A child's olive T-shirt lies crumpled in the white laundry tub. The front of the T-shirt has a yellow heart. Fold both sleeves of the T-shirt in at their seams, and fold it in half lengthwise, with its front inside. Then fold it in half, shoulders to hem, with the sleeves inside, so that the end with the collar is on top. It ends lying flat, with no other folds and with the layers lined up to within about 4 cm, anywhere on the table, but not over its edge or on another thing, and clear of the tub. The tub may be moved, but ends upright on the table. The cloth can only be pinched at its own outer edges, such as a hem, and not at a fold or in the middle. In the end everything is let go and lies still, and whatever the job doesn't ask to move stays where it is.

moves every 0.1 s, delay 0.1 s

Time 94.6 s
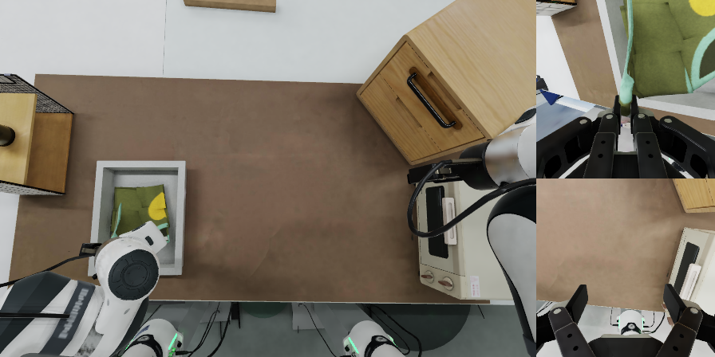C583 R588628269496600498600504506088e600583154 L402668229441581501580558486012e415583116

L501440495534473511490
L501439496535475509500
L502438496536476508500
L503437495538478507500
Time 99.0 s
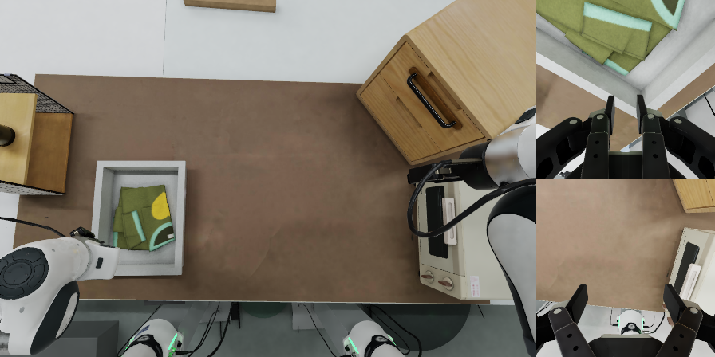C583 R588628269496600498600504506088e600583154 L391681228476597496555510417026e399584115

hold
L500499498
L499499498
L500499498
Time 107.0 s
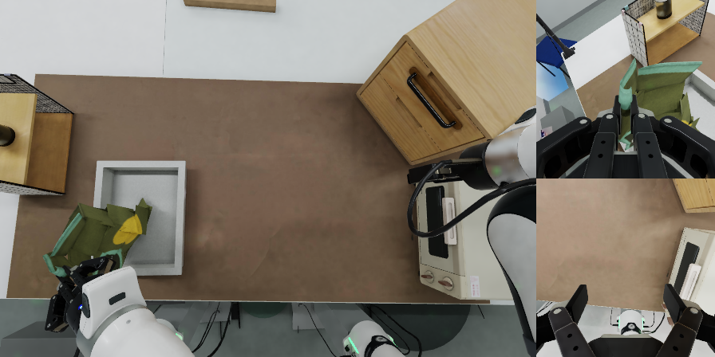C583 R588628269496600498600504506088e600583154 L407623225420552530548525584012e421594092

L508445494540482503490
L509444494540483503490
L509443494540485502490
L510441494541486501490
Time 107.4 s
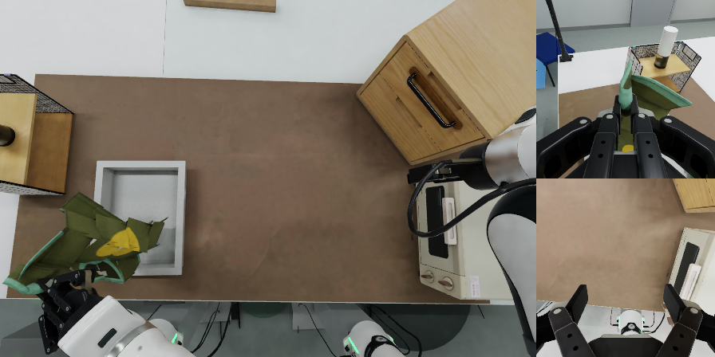C583 R588628269496600498600504506088e600583154 L409608224413536534532488594012e429599089

L511440494542489499490
L512438495543491499490
L513437495544493498490
L513436497544495498490
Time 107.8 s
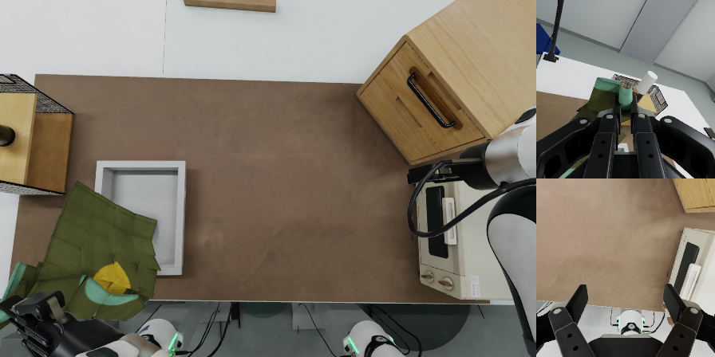C583 R588628269496600498600504506088e600583154 L413588221409519536520444581012e437604087

L513439499542497499490
L512443499539497499490
L510451500533498499490
L508458501528498499490
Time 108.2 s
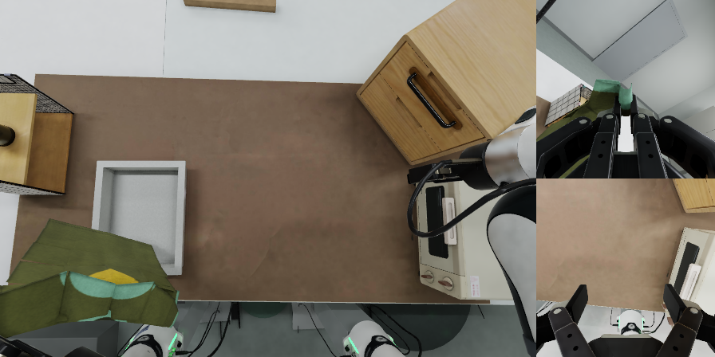C583 R588628269496600498600504506088e600583154 L416574219408507538517419556012e444609086

L506467502521499499490
L504475503516500499490
L503483504510501499490
L501489504506501499490
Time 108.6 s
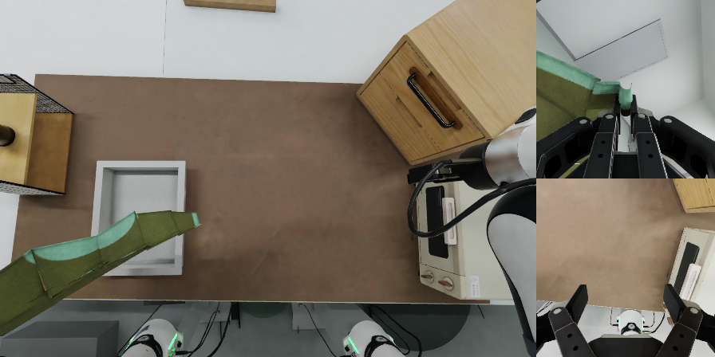C583 R588628269496600498600504506088e600583154 L418565218407500536515409538012e449611088

L501493505503501499490
L500494505
L500494505
L500495505
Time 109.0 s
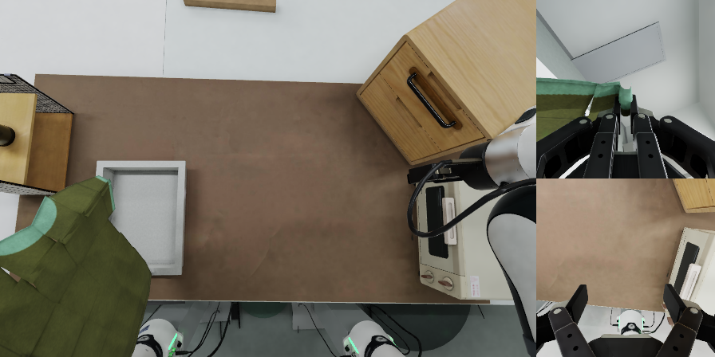C583 R588628269496600498600504506088e600583154 L418564218407499536515408535012e450611088

L500495505
L499497504
L499499504
L499500503
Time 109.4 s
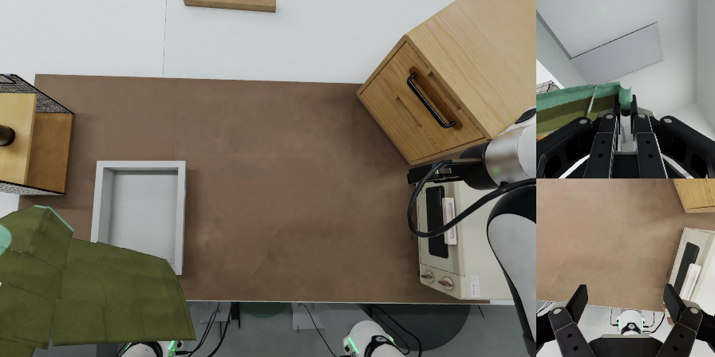C583 R588628269496600498600504506088e600583154 L419563219407498536515407534012e450611088

L499501503
L499501502
L499501502
hold
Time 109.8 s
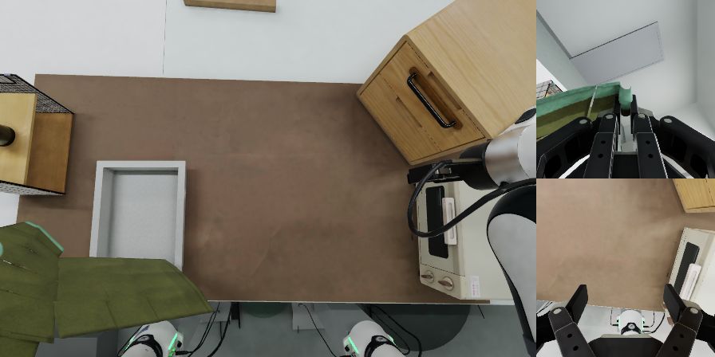C583 R588628269496600498600504506088e600583154 L418563219407499536515407534012e450611089

hold
hold
hold
hold
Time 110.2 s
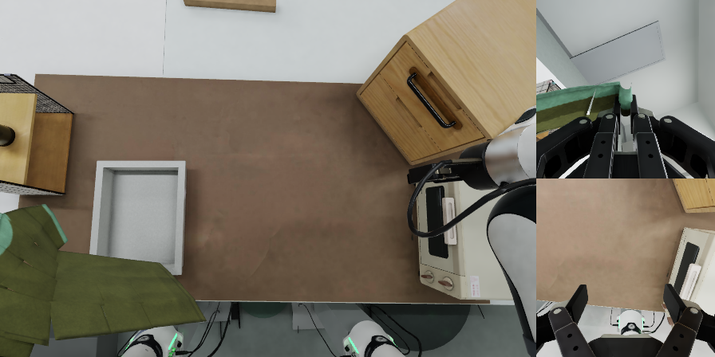C583 R588628269496600498600504506088e600583154 L418563220407499537514407534012e450611089

hold
hold
hold
hold
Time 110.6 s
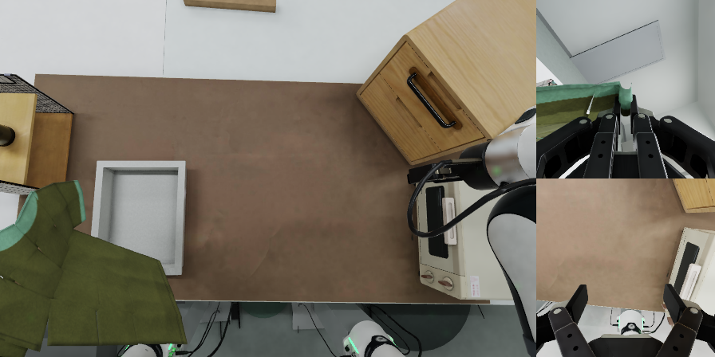C583 R588628269496600498600504506088e600583154 L419563220407499537514407534012e450611089

hold
hold
hold
hold
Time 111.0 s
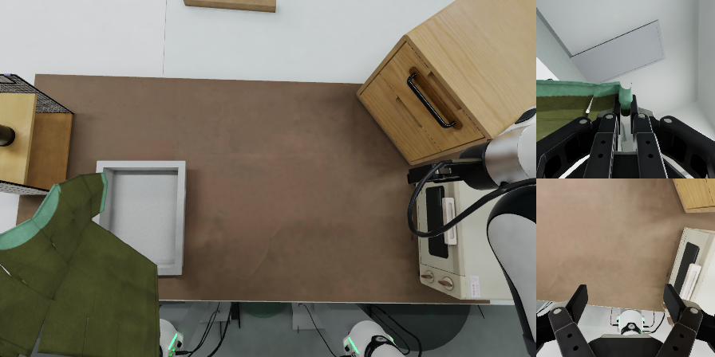C583 R588628269496600498600504506088e600583154 L419563220407499537514407534012e450611089

hold
hold
hold
hold
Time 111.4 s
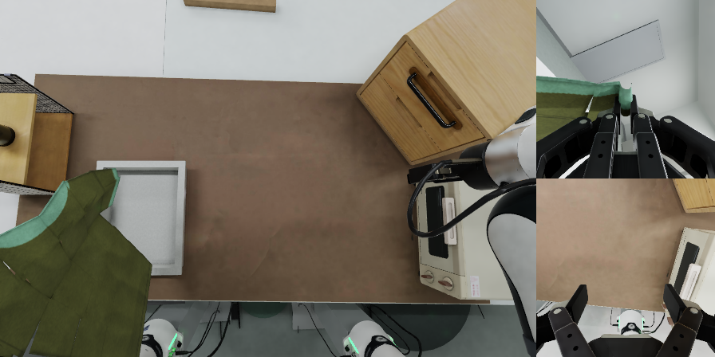C583 R588628269496600498600504506088e600583154 L418563220407499537514407534012e450611089

hold
hold
hold
hold
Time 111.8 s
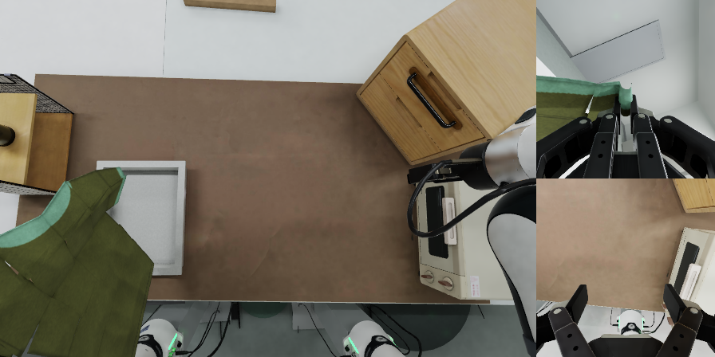C583 R588628269496600498600504506088e600583154 L418563220407499537514407535012e450611089

hold
hold
hold
hold
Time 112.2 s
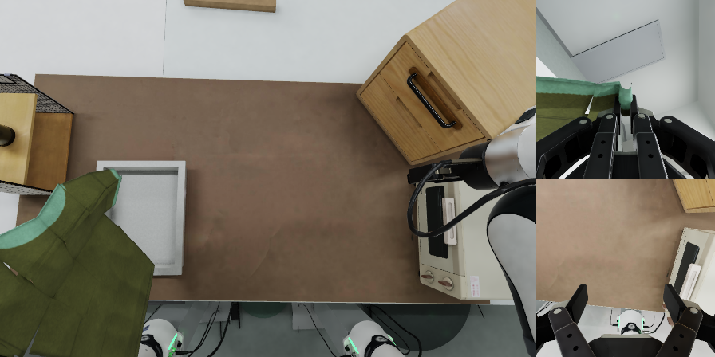C583 R588628269496600498600504506088e600583154 L418563220407499537514407535012e450611089

hold
hold
hold
hold
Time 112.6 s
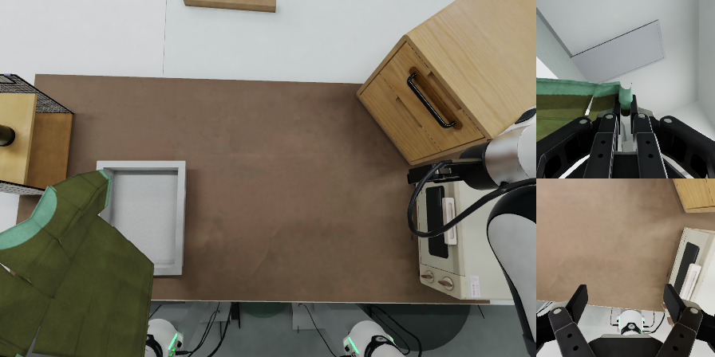C583 R588628269496600498600504506088e600583154 L418563220407499537514407535012e450611089

hold
hold
hold
hold
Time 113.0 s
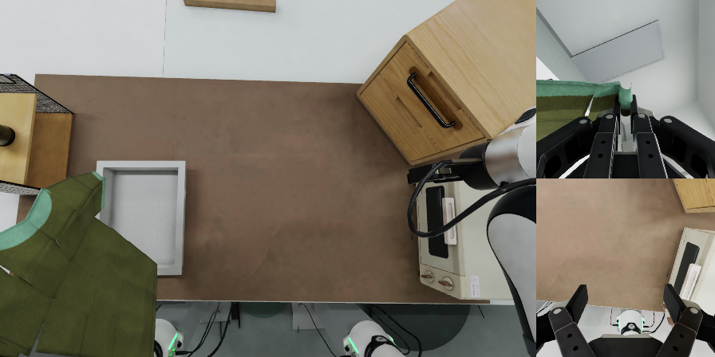C583 R588628269496600498600504506088e600583154 L418563220407499537514407534012e450611089

hold
hold
hold
hold
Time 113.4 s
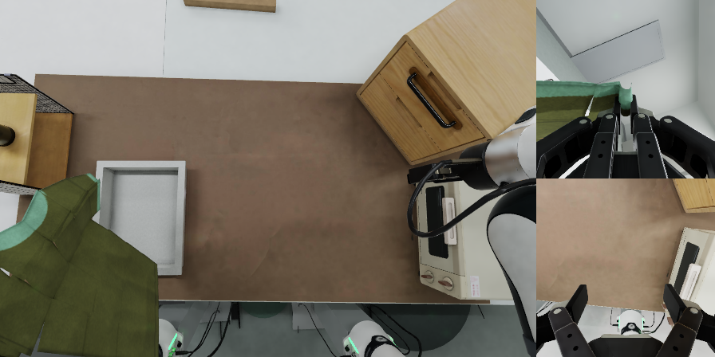C583 R588628269496600498600504506088e600583154 L418563220407499537514407534012e450611089

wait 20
L506504501
L512508503
L526518506
L539527509
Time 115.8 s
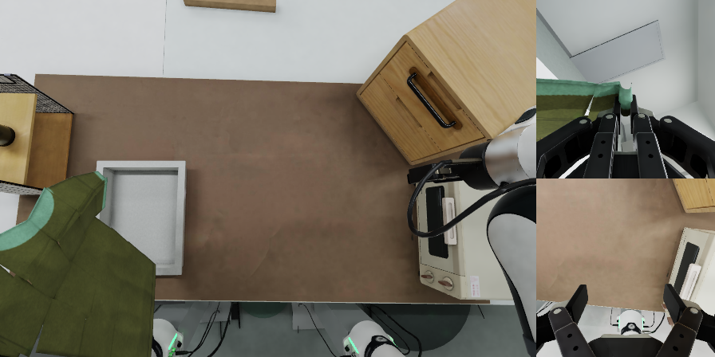C583 R588628269496600498600504506088e600583154 L420564220407499537515407534012e450611089

L553538513
L562544516
L567546519
L568547521499500497490e539517528
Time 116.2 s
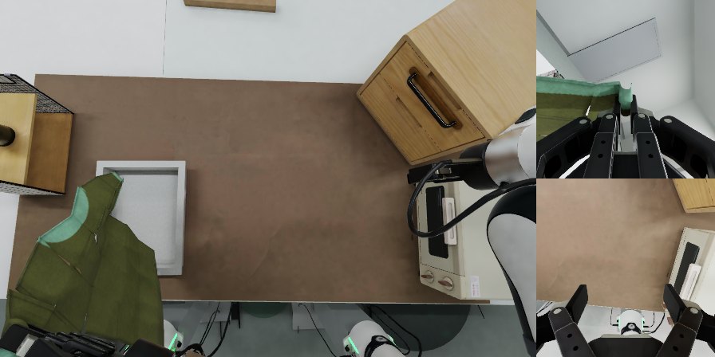C583 R588628269496600498600504506088e600583154 L435575221408497538517407534012e454613090

L567547522498500496490e540520530
L566547521497500495490
L567547520497500495490
L568547520497501495490
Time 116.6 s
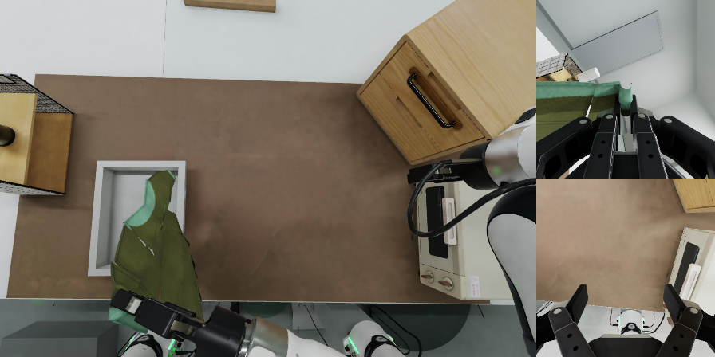C583 R588628269496600498600504506088e600583154 L455590226408499540517408535012e463618096

L569548520497501495490e538530535
L569549520497501494490e539535537
L569549520496502494490
L569550521494503494490
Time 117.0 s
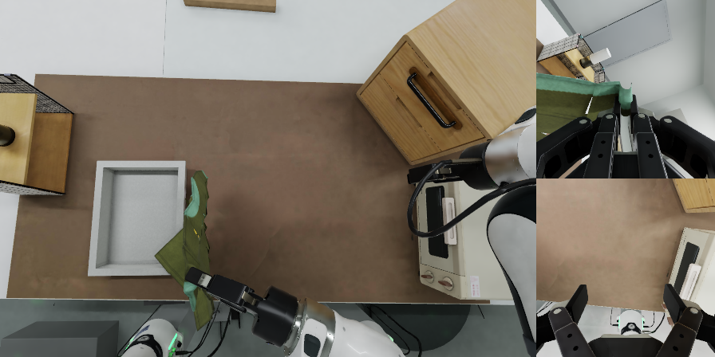C583 R588628269496600498600504506088e600583154 L474604229410504543514408537012e471624102

L568553522491505492490
L567554522489507490490e523522538
L567554520487509488490e519518536
L567554518486510487490
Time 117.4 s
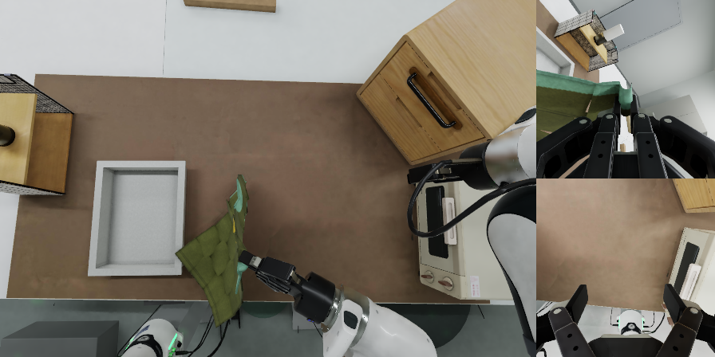C583 R588628269496600498600504506088e600583154 L494621233413512548510410542012e478630110

L568553512485511488490
L569553508484511488490
L570554505483512487490e510509532
L570554504482513485490e509508531
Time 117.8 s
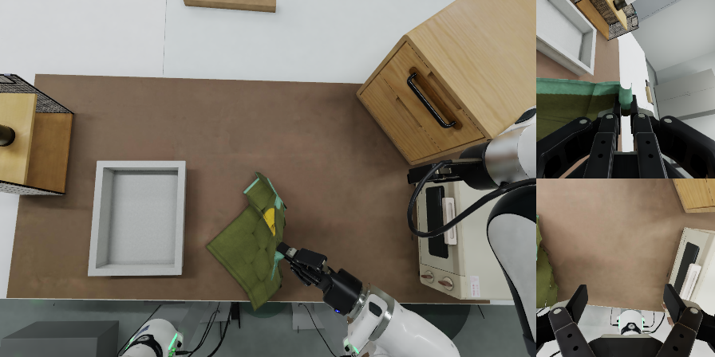C583 R588628269496600498600504506088e600583154 L513637234421528555505414552012e481634116

L568555507480516483490
L567557510478518482490
L566560515476521479490
L567561519474524476490
